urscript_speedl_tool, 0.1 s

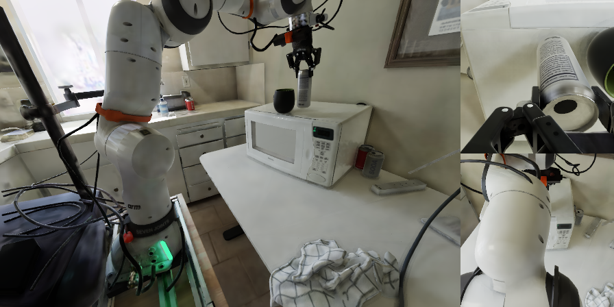R 314 55 847, 22 96 15, -63 2 78, 56. Camera 537, -4 42 91, 100 9 0

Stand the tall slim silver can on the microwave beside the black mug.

speedl(in_tool([0.000, 0.000, 0.000, -0.01, 0.02, 0.00]), a=5)
rq_move(210)
